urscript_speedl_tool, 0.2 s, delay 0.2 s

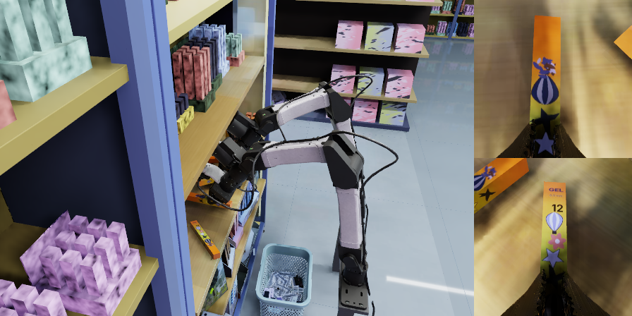R -60 745 1078, -61 74 -29, -42 0 91, 13. L -83 757 961, -56 80 20, 32 -1 95, 13. Camera 783, 0 53 85, 100 0 0

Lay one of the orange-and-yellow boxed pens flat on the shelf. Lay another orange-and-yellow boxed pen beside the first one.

speedl(in_tool([0.005, 0.080, 0.032, -0.21, 0.03, 0.24]), a=5) # right
rq_move(255) # right
speedl(in_tool([-0.001, -0.003, 0.017, 0.06, -0.03, 0.05]), a=5) # left
rq_move(255) # left
